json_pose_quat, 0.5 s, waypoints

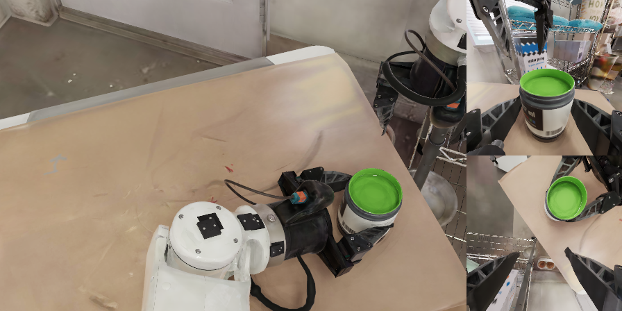R 491 -355 105, 0 0 -100, 64 77 0, 80. L 449 -263 42, 0 -95 -31, -100 0 0, 74. Camera 184 54 716, 51 -24 -83, -42 -91 0
{"right": {"position": [0.491, -0.355, 0.105], "rotation": [0.000, -0.342, -0.940, 0.001], "gripper": 0.080}, "left": {"position": [0.449, -0.263, 0.042], "rotation": [0.417, 0.571, -0.572, 0.416], "gripper": 0.074}}

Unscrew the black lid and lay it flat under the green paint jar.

{"right": {"rotation": [0.001, -0.342, -0.940, 0.002], "gripper": 0.082}, "left": {"position": [0.450, -0.261, 0.040], "rotation": [0.414, 0.574, -0.571, 0.416], "gripper": 0.082}}
